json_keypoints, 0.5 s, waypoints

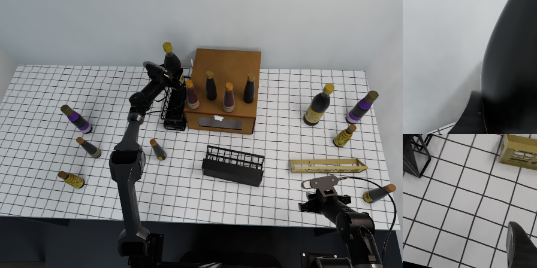R 205 -252 178, 49 14 -86, 26 -97 -1, 24. L 674 270 205, 90 -41 -17, -42 -91 -1, 62. Camera -6 2 1029, 42 13 -90, 11 -99 -10
{"right": {"points": [145.6, -268.8, 281.0, 199.2, -230.4, 178.4, 210.7, -272.8, 177.9]}, "left": {"points": [566.0, 319.4, 225.4, 656.5, 233.1, 204.3, 690.6, 307.7, 205.0]}}

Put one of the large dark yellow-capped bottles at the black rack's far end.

{"right": {"points": [145.7, -268.1, 281.3, 199.0, -230.5, 178.2, 210.3, -273.1, 178.0]}, "left": {"points": [569.7, 320.9, 195.1, 667.4, 251.3, 174.2, 685.3, 289.0, 174.0]}}
